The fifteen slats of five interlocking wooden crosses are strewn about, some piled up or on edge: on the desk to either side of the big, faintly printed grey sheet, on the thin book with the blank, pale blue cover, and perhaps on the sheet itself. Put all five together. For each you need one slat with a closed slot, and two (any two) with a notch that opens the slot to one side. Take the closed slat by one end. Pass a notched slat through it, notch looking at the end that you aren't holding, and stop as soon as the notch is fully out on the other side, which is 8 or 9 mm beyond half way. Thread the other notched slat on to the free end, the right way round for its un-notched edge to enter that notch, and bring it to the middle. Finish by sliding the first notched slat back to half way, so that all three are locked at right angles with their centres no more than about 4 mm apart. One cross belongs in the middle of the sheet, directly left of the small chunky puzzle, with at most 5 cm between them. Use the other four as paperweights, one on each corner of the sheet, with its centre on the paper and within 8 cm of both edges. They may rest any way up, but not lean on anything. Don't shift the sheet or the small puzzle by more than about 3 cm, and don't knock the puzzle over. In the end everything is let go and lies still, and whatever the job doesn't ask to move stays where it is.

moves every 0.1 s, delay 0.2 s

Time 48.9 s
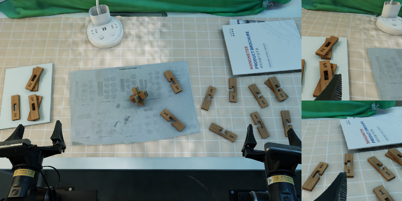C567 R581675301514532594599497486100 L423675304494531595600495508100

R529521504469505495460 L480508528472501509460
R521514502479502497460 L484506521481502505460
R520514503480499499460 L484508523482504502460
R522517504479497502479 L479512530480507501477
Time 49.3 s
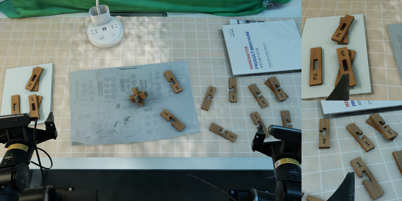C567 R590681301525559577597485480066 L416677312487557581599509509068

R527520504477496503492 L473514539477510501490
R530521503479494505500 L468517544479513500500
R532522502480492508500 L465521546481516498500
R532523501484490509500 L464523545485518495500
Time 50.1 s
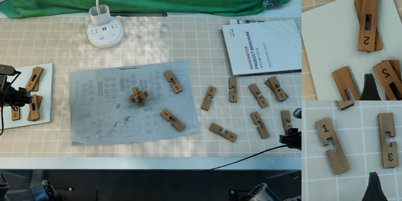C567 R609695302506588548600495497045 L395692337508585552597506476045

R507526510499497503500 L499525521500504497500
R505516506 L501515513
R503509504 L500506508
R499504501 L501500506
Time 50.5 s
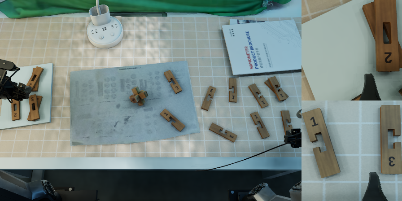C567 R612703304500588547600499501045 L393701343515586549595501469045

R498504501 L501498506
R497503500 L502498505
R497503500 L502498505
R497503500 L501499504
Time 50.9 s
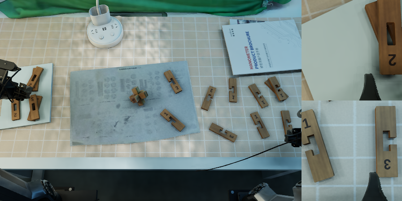C567 R613703305501588547600499501045 L393701344515585550595502469045

R498502500 L501500503
hold
hold
hold
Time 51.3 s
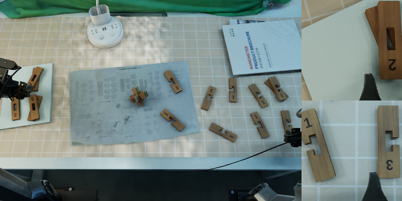C567 R612704305500588547600499501045 L393701345515585550595501469045

hold
R500509502 L502504503501500499500
R501515504 L504508506
R502516505 L505509507
R503514506 L504509506
R502511505 L503508504
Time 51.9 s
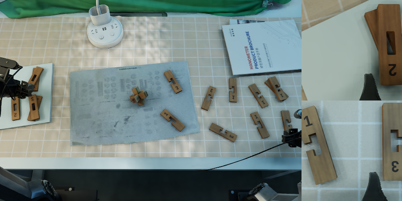C567 R612708306499589546600501502045 L394703347516584551595501469045

R502510505 L502507504
R501509504 L502506503
R501506503 L501504502
R501506503 L501504502
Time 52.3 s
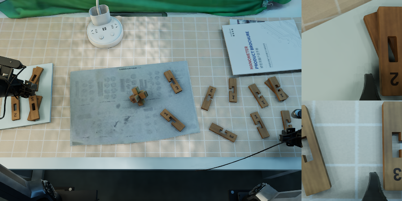C567 R613712307499589546600500501045 L395705348516584551595500469045

R501507504 L501505503
R501505503 L501504502
R501503502 L500502501
R500502501 L500501501
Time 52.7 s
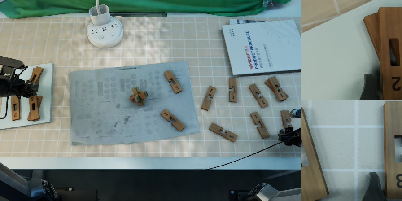C567 R613714308500589546600500501045 L396707349516584551595500470045

hold
hold
hold
hold
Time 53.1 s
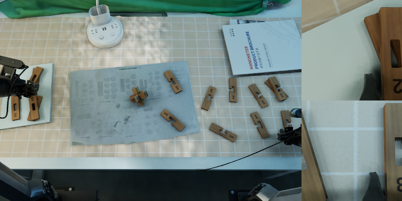C567 R613714309500588547600499501045 L396707349516584551595500470045

R500500499
R500499499
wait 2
R500499499500500499460 L500500500500500499460
R500499499500500499460 L500500500500500499460
R501499499500500499471 L500500500500500500470
R501499500500500500477 L499500499500500500477
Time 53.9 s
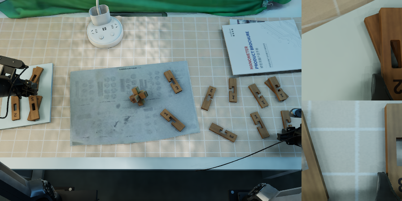C567 R612714309499588547600500501024 L396707349516584551595500469024

R501499500500500500477 L499500499500500500477
R501499500500500499477 L500500499500500500477
hold
hold
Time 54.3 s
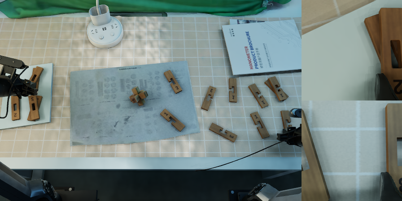C567 R612714309499588547600500501024 L396707349516584551595501469024

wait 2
R500494501 L502491500500500499490
R499488503501500501490 L504481500
R493477505502498502490 L514468497500500495490
R487468507503496502490 L523459493499500493490
R473465507504493503490 L543461486497499487490
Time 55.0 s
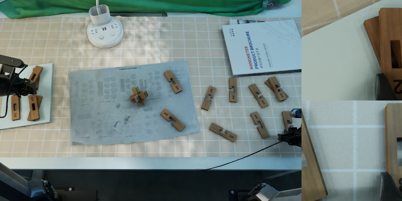C567 R613712308501589546600499501024 L396703349517584552596499470024

R463467505504492504490 L558467480496499482490
R447472504505488507490 L570472475495499478490
R434478503505485509490 L576476472494499475490
R425480500506482510490 L578474472493498474490
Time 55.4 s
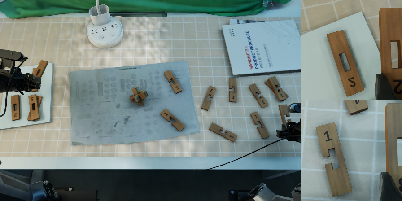C567 R603701310495586550600500510024 L411690345529581550595483472024

R422480499508481510490 L577473471493498474490
R422476497510481511490 L576471468492499474490
R423474496510481512490 L574471466492500474490
R423471493510480513490 L573470464491500474490
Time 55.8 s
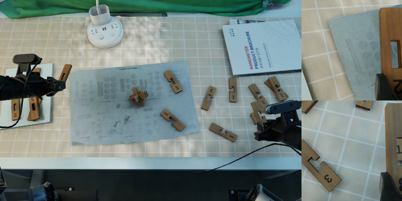C567 R578695310477581553594505532024 L436681336550574546587456476024

R424469490510480514490 L572469462491501474490
R426467485510479515490 L570467461489502473490
R427465482510479516490 L569466460488503472490
R429462478510478517490 L567464459487504472490
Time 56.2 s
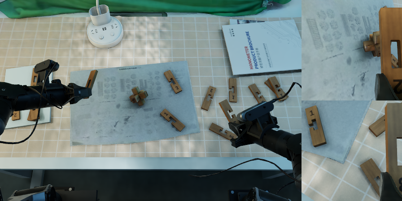C567 R554686308456571554583510555024 L459671324569561539571432482024

R431460475509478517490 L565462458487505473490
R437461477507480516490 L558462460486505475490
R443461480506482515490 L552464462486506477490
R451464492505489511490 L538472470488504482490
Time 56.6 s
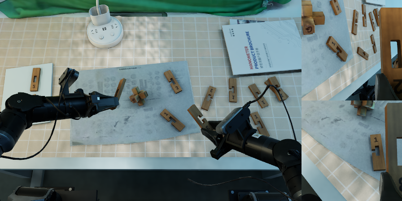C567 R534677301434559547566514574024 L477661313584545530550414489024

R455468500504493509490 L527479477490503487490
R465476505502498506490 L514488487494501493490
R473483507500500505490 L506494493497501497490
R483489506499501503490 L502498496
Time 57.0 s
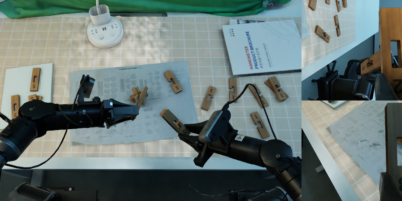C567 R516666297422548539552515584024 L490652303593531520532405499024

R490493504 L501499497
R495494503 L501499497
R496495503 L501499497
R496496502 L501499497
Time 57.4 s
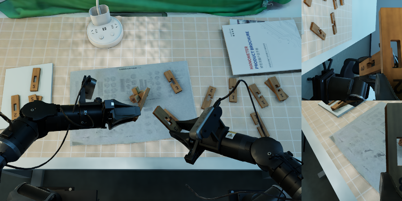C567 R513665298421547540552516584024 L490651303593531520532405500024

R496496502 L500499498
R497496502
R498497501
hold
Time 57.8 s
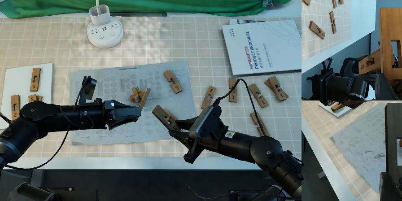C567 R512664298421547540552516584024 L491651303593531520531405499024

hold
hold
hold
R497501501
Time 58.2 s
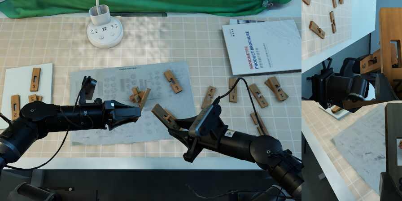C567 R512663299421547540552517584024 L491651303593531520531405500024

R495501502
R495501503
R494500504501501500490
R494500505
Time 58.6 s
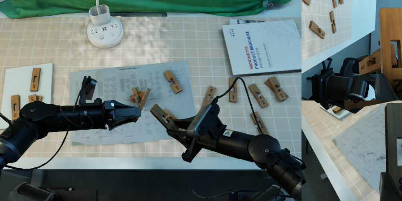C567 R510664299421547539552519583024 L491651303593531520531405500024

R495500505
R495500505
R494499504
R494498504
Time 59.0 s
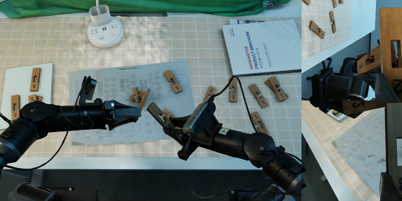C567 R508664300421547539553519583024 L491651302593530520531405500024

R495497504
R496498503
R496499503
R496500502
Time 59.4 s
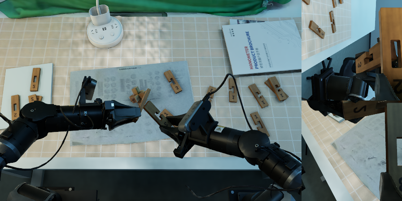C567 R506664301421547539552518583024 L491651302593530519531405500025

R496501502
R496502501
R496503500
R496503497 L502500499
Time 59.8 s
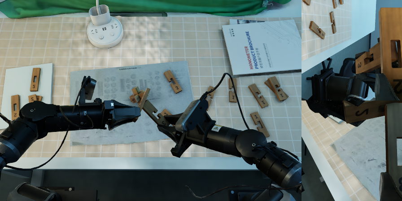C567 R505664302421547540553518583024 L490651303593531520531405500025

R496503495 L502500498
R496503493 L502499497
R496502491 L502499496
R496502490 L502499496
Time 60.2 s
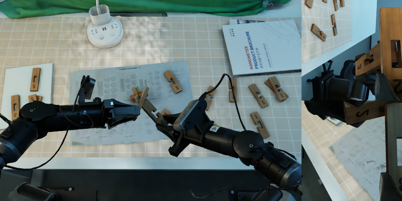C567 R504664302422547542555518582024 L490651304593531522532405500025

R496502490 L503499496
R497501490502497499490 L503498496
R498501491502496499490 L503498496
R498501491502495499490 L503498495
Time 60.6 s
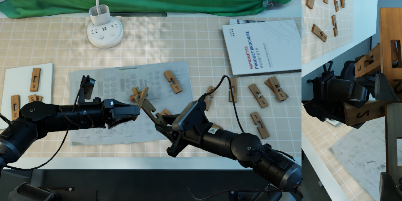C567 R504665302423547544557519580024 L490652304592531522532405501025

R498501491502495499490 L503498496
R498501491502495498490 L503498496
R498501491502495498490 L503498496
R498500491501495499490 L503498496
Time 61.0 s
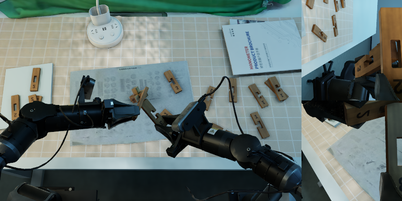C567 R504665302423546544557519580024 L490652304592531522532405501025

R498500491502495499490 L502498496
R498501491502495499490 L502498496
R497500490502495497490 L502498496
R497499488501495496490 L502498497
R497499488501495497490 L502498497
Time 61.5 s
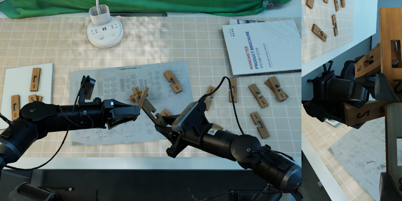C567 R504665302423547544558519579024 L490652304592531522532405501025

R497500489502495497490 L502497497
R498498489501493495490 L502497498
R498496489499492492490 L502497498
R499494490497490489490 L502497498
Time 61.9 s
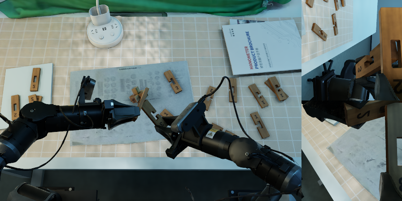C567 R504665301425549544559520578025 L490652303593531521532405501025

R500493490497488487490 L502497498
R499495490498489490490 L502498498
R499496492499488490490 L502498499
R499496494500487490490 L502499499
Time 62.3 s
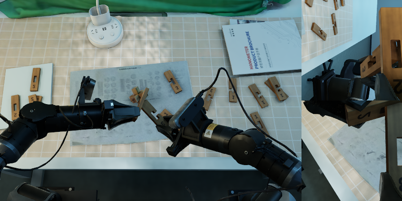C567 R505663301428558538557519580025 L490651303593531521532405500025

R499496495500487491490 L502499499
R499496495501487491490 L502498499
R499496497501486490490 L502499499
R499497499502489492490 L502498499
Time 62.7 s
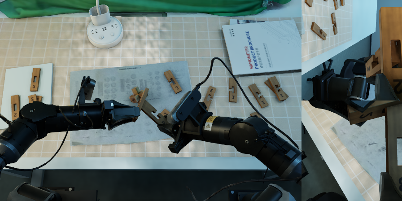C567 R506661300430564530553518583024 L490652303593531521532405500025

R499497500502489493490 L501498500
R499497502502489494490 L501498500
R499497502502489495490 L501499500
R498497503503489496490 L501498500
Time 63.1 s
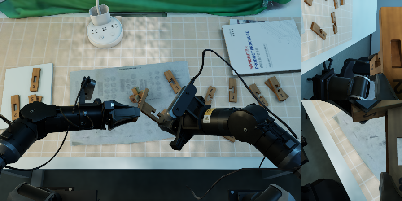C567 R506660301432570524547515587024 L490652303593531520532405500025

R498498504503490497490 L501498500
R498498503502492498490 L501498500
R498498504502494499490 L501499501
R499499505501496500490 L501499502
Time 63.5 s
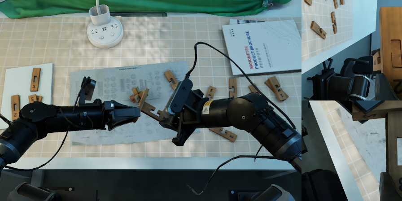C567 R506659303434573518538512592024 L490651302593531520532405500025

R499499506 L500499504
R499499506501499501490 L499500504
R497498506 L499500504
R496497507 L499500503
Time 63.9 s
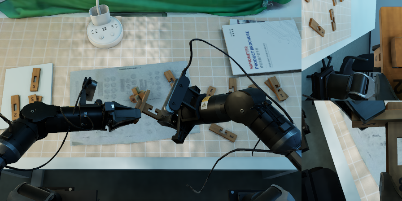C567 R505658303433572515534511593024 L491651302593530519531405500025

R495497507 L499500503
R494497507 L499500502
R494497506
R495498505
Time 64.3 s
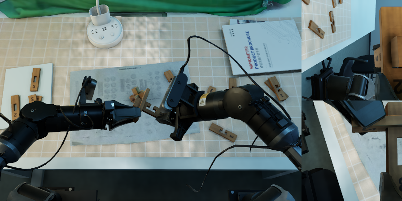C567 R504658305432572515533512594024 L491651303593530520531405500025

R494498504501502500490
R493498504501503500490
R494498504
R494498503
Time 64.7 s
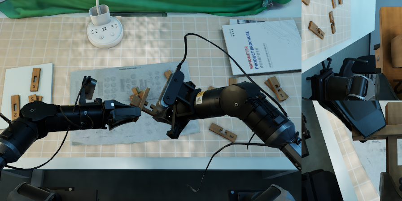C567 R502657306432572516535512593024 L491651303593530520531405500025

R493498502501503500490
R494498502
R494498503
R493497504
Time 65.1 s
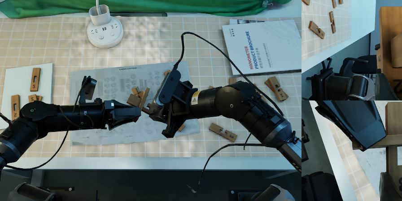C567 R500657306433572517537513592024 L491651303593530520531405500025

R492497504
R493497504
R495498504
R498499504502499500490
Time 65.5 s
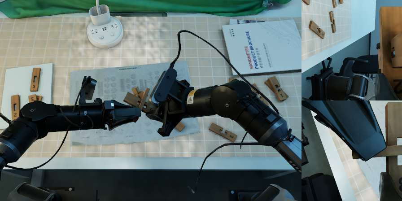C567 R498656307433572517538513592025 L491651303593530519531405500025

R499499504502498500490
R499499504502497501490
R500499503
hold
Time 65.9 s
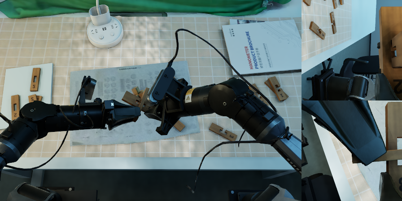C567 R497656307433572517536512592025 L490651303593531520531405500025

hold
hold
hold
hold
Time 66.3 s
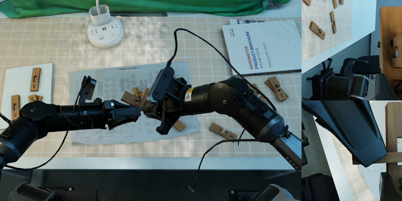C567 R497656308432572516535512593025 L490651303593531520531405500025

R500499502
R499499502
R498499502
R498499502
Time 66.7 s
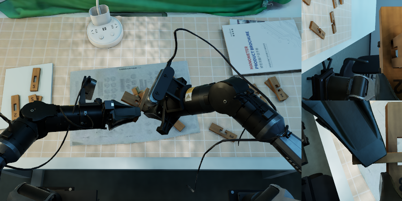C567 R497656308432572516534512593025 L490651303593531520531405500025

R498499502
R499499501
hold
R499499501
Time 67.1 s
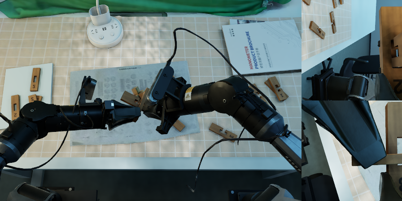C567 R497656308432572516534512593025 L491651303593531520531405500025

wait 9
R499500501
hold
hold
hold
hold
hold
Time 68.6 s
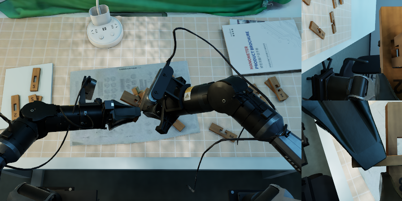C567 R496656308432572516535511593025 L491651303593531520531405500025

hold
R500500500
R501500500
R501500500500500500521
R501500500500500499521
R501500500500500499516
R501502497
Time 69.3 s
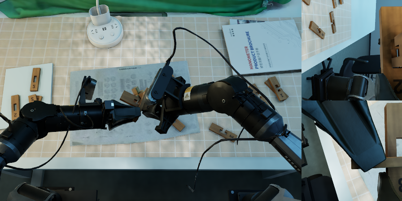C567 R496655308432571517535511593035 L491651302593530519531405500025

R501502497
R501502497
R501502497
R506500495
R512498494
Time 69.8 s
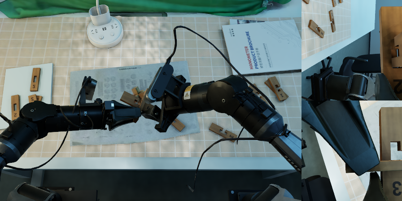C567 R496655309432571518536510593044 L491651302593530519531405500025

R521496492
R530495489
R529498488501500500500
R526501488501501500500
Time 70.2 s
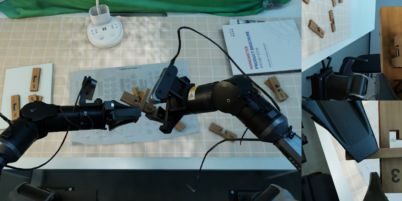C567 R500655308433573517536511593044 L491651302593530519531405500025

R521508492502504499500 L501502503505500503490
R518513496504507498500 L502504504509500506490
R516519502507510496500 L503506507519502513490
R515523507510513496500 L504507510527504518490
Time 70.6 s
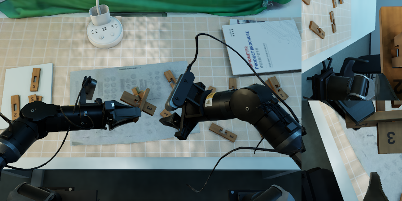C567 R509657304435574520539510592044 L491652303593532520533406497025

R514528509512514496500 L504507514534505522490
R514530511514515497500 L504508517538505523490
R514531512514514499500 L503508520540506524490
R513530513514512501500 L503508522541506525490
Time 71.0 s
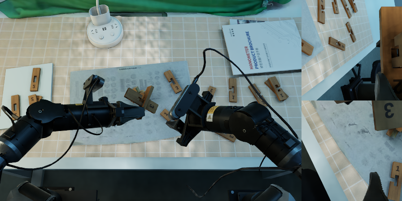C567 R514667306445575537553498585044 L493655305586543527550421466025

R512527512513509502500 L504509522540507525490
R511524510512507503500 L504510522540507525490
R512521510510506504500 L505510523540507524490
R513520510508505504500 L505508524541507524490
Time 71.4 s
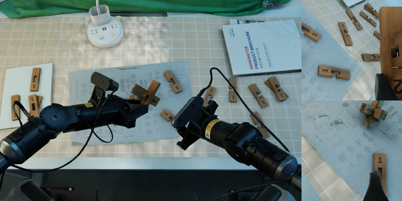C567 R520679310452570553563486576044 L494658310577549541562459433025

R513521508504504504500 L505507524541507524490
R514522507502503504500 L505508524541508524490
R513522502500502504500 L505508522541508524490
R511522499498501504500 L506508521541509523490
